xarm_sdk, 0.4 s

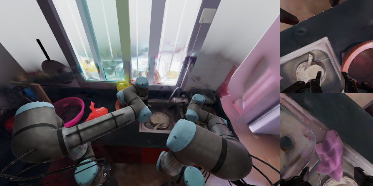R 422 -382 244, 0 0 -100, -63 78 0, 87. L 417 -2 407, 13 -3 -99, 42 91 2, 41. Camera -99 0 1113, 70 3 -72, 5 -100 1
right.set_servo_cartesian([421.6, -382.3, 243.9, -179.8, 0.1, -140.9])
right.set_gripper_position(845)
left.set_servo_cartesian([417.3, -2.0, 407.5, 178.7, 7.6, 155.2])
left.set_gripper_position(402)

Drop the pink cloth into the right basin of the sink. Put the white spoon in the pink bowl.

right.set_servo_cartesian([421.7, -382.3, 238.0, -179.8, -0.2, -140.6])
left.set_servo_cartesian([435.3, -101.2, 300.5, 180.0, 2.6, 148.6])
